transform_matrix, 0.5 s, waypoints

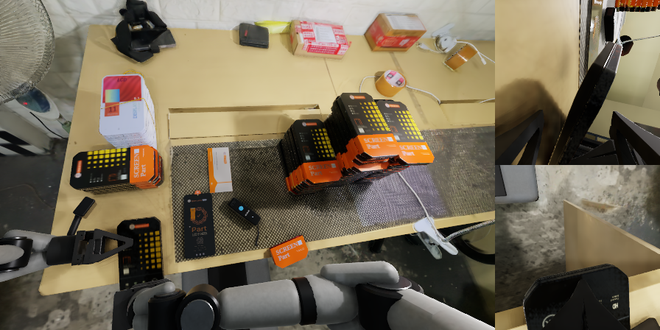R 168 218 14, 1 35 -94, -2 94 35, 0. L 287 251 32, -1 -94 -34, 0 -34 94, 59. Camera 264 40 583, 34 -17 -93, -12 -98 14
right matrix: -1.000 -0.019 0.007 0.168 -0.015 0.938 0.346 0.218 -0.013 0.346 -0.938 0.014; gripper: 0.000
left matrix: 1.000 -0.003 -0.012 0.287 -0.012 -0.344 -0.939 0.251 -0.002 0.939 -0.344 0.032; gripper: 0.059

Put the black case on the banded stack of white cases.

right matrix: -1.000 -0.024 0.003 0.169 -0.021 0.939 0.344 0.213 -0.011 0.343 -0.939 0.054
left matrix: 1.000 -0.003 -0.012 0.287 -0.012 -0.343 -0.939 0.252 -0.002 0.939 -0.343 0.034; gripper: 0.027
